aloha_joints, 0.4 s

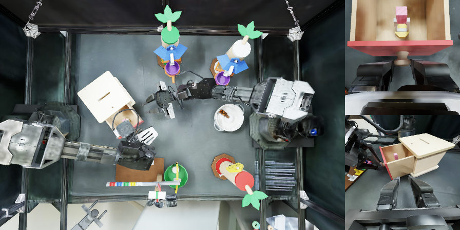R joints -21 29 23 125 43 -148, 74 82 67, -27 90 -34, 96 28 0, 24. L joints -15 22 9 18 84 -150, -29 124 57, 40 32 -86, 62 -79 -1, 22. Camera 2 -3 852, 6 -3 -100, 0 -100 3
[-0.254, 0.381, 0.149, 0.308, 1.466, -2.614, 0.32, -0.374, 0.505, 0.405, 2.181, 0.751, -2.583, 0.33]

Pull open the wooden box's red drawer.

[-0.266, 0.396, 0.122, 0.305, 1.475, -2.612, 0.17, -0.375, 0.507, 0.407, 2.184, 0.748, -2.582, 0.35]
